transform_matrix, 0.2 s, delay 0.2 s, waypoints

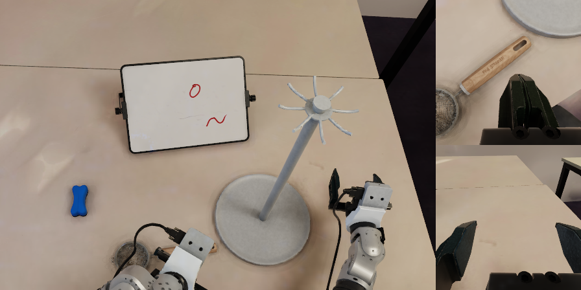R 430 -366 108, 99 -10 -10, -11 -99 -3, 82. L 259 -29 73, 56 -30 -77, -50 -86 -3, 0. Camera 10 22 917, 51 -11 -85, -3 -99 11
right matrix: 0.101 -0.106 0.989 0.430 -0.037 -0.994 -0.103 -0.366 0.994 -0.026 -0.105 0.108; gripper: 0.082
left matrix: 0.657 -0.503 0.561 0.259 -0.405 -0.864 -0.301 -0.029 0.636 -0.029 -0.771 0.073; gripper: 0.000

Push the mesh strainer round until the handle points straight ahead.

left matrix: 0.666 -0.513 0.541 0.255 -0.397 -0.858 -0.325 -0.034 0.631 0.002 -0.776 0.072
